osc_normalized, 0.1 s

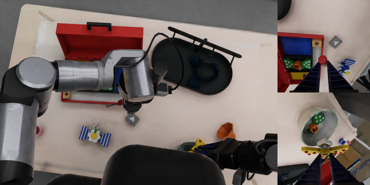R 183 -174 117, -3 66 -75, -61 58 54, 22. L 314 68 106, -7 6 -100, -98 -19 6, 18. Camera 137 10 1222, 18 2 -98, 14 -99 0

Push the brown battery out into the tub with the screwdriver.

[0.000, 0.000, 0.000, 0.000, 0.000, 0.000, 1.00, 0.014, 0.081, -0.036, 0.075, -0.011, -0.032, 1.00]
